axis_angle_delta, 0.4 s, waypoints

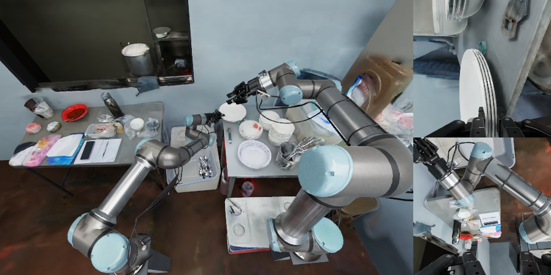R 600 -107 399, 14 81 -57, -98 18 0, 45. L 856 -129 23, 40 -85 -33, -14 30 -94, 17. Camera -97 50 971, 62 -3 -78, -7 -100 -1

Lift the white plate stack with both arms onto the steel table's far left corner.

right position: 0.0 0.0 0.0
left position: -0.5 1.0 0.5; gripper: 3.3
